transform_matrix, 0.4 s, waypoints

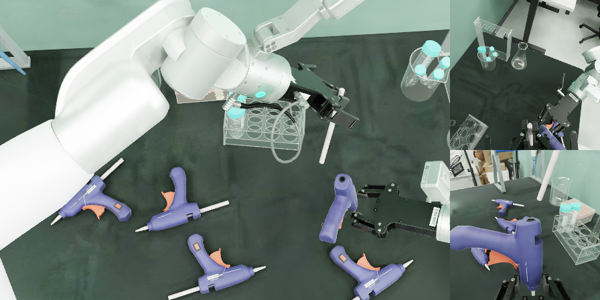R 410 -135 164, 37 87 -34, 92 -39 1, 30. L 482 -85 370, 18 -71 -68, -88 -42 21, 6. Camera 68 78 1071, 44 -1 -90, -2 -100 0
right matrix: 0.127 0.922 0.365 0.410 0.318 -0.387 0.865 -0.135 0.939 0.006 -0.343 0.164; gripper: 0.030
left matrix: 0.437 -0.882 0.176 0.482 -0.566 -0.422 -0.708 -0.085 0.699 0.210 -0.684 0.370; gripper: 0.006

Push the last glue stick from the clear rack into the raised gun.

right matrix: 0.128 0.922 0.366 0.410 0.317 -0.388 0.865 -0.135 0.940 0.005 -0.342 0.164; gripper: 0.000
left matrix: 0.416 -0.898 0.143 0.465 -0.577 -0.382 -0.722 -0.096 0.703 0.217 -0.677 0.378; gripper: 0.000
